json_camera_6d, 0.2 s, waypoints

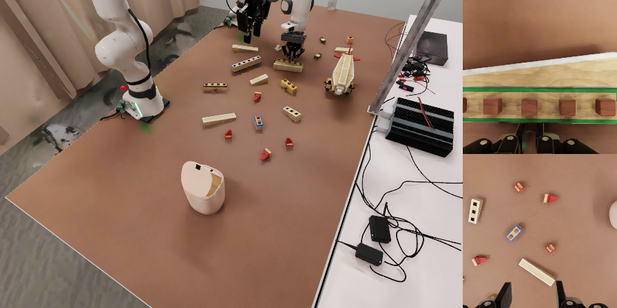R 62 -355 755, -2 61 79, -61 62 -49, 49. L 348 -542 1473, -4 74 67, -91 -30 28, 14. Camera 848, -3 -62 -78
{"right": {"position": [0.062, -0.355, 0.755], "rotation": [0.795, 0.492, -0.354, -0.606, 0.623, -0.495], "gripper": 0.049}, "left": {"position": [0.348, -0.542, 1.473], "rotation": [-0.402, 0.607, -0.685, -0.915, -0.296, 0.275], "gripper": 0.014}}

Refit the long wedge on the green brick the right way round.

{"right": {"position": [0.072, -0.419, 0.817], "rotation": [0.713, 0.584, -0.387, -0.701, 0.601, -0.384], "gripper": 0.050}, "left": {"position": [0.346, -0.553, 1.461], "rotation": [-0.402, 0.608, -0.685, -0.915, -0.296, 0.275], "gripper": 0.000}}
